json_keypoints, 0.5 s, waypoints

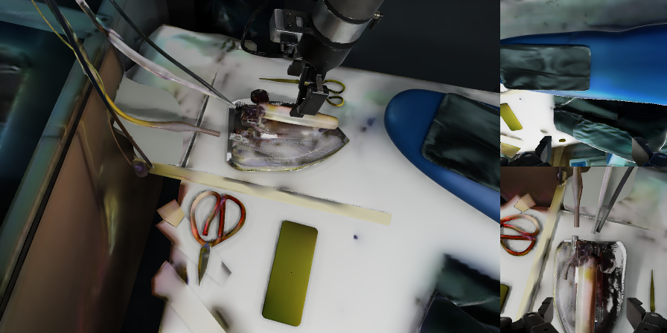R 497 -143 159, 14 -18 -97, -88 -48 -4, 81. L 370 368 436, 48 0 -88, 0 100 0, 87. Camera 948 -15 862, -38 -17 -91, -47 88 3
{"right": {"points": [480.1, -120.9, 275.4, 541.4, -118.4, 160.6, 453.2, -166.6, 156.6]}, "left": {"points": [312.5, 367.5, 541.0, 369.6, 421.7, 435.7, 370.0, 314.2, 435.4]}}

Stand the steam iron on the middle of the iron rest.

{"right": {"points": [479.8, -120.2, 274.6, 523.1, -127.3, 159.0, 470.5, -156.0, 156.6]}, "left": {"points": [312.5, 367.5, 541.0, 369.6, 421.8, 435.7, 370.1, 314.2, 435.4]}}
